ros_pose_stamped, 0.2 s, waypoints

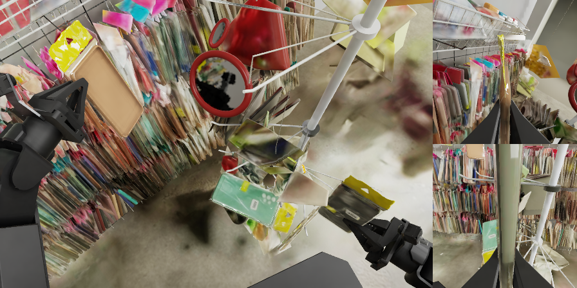R 222 -162 713, 87 47 -13, 47 -88 0, 10. L 576 236 942, 71 -70 -6, -64 -68 35, 10. Camera 186 153 1380, 41 -17 -90, -39 -92 0
right_pose: {position: {x: 0.2216, y: -0.1620, z: 0.7130}, orientation: {x: -0.729, y: -0.182, z: -0.640, w: 0.162}}
right_gripper: {position: 0.0099}
left_pose: {position: {x: 0.5759, y: 0.2361, z: 0.9419}, orientation: {x: 0.712, y: -0.153, z: 0.577, w: 0.370}}
left_gripper: {position: 0.0097}

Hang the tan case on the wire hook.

right_pose: {position: {x: 0.2216, y: -0.1620, z: 0.7130}, orientation: {x: -0.729, y: -0.183, z: -0.639, w: 0.163}}
right_gripper: {position: 0.0000}
left_pose: {position: {x: 0.5910, y: 0.2387, z: 0.9434}, orientation: {x: 0.712, y: -0.146, z: 0.577, w: 0.372}}
left_gripper: {position: 0.0000}
